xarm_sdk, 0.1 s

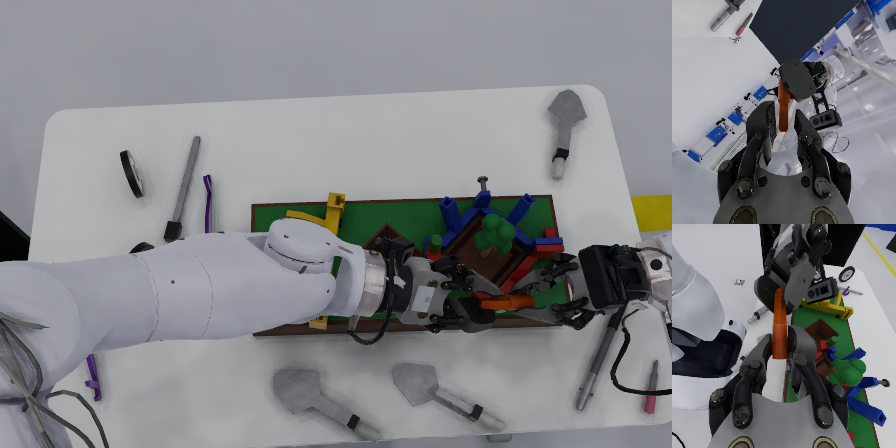R 362 -170 221, -7 96 -28, 99 9 6, 17. L 360 -127 244, -10 -95 -30, 68 -29 67, 23. Camera 139 72 1019, 39 -2 -92, -6 -100 0
right.set_servo_cartesian([362.1, -169.9, 220.6, 167.4, -73.6, 107.3])
right.set_gripper_position(136)
left.set_servo_cartesian([359.9, -127.3, 243.5, 114.1, 42.6, 10.8])
left.set_gripper_position(179)

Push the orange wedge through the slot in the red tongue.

right.set_servo_cartesian([362.1, -170.0, 220.6, 167.4, -73.6, 107.3])
right.set_gripper_position(0)
left.set_servo_cartesian([361.7, -101.9, 251.7, 114.3, 42.6, 10.8])
left.set_gripper_position(184)
